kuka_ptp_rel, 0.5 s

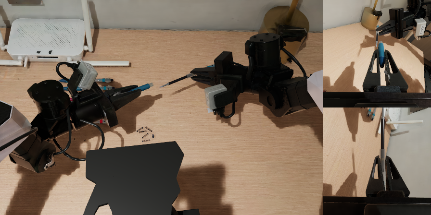R joints 11 111 -50 -30 40 -94, 411 -144 136, 47 75 -46, 57 14 81, 8. L joints -30 124 -42 -78 -38 -11, 366 -1 169, 36 -93 -8, -84 -36 40, 10. Camera -11 7 851, 44 -8 -90, -13 -99 3

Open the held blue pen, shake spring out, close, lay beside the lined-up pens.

R: PTP_REL {A1 0.03, A2 -2.11, A3 -2.67, A4 4.74, A5 0.20, A6 0.25}
R: GRIP(0.0)
L: PTP_REL {A1 -0.56, A2 0.63, A3 -1.43, A4 0.68, A5 0.55, A6 -0.09}
L: GRIP(0.0)
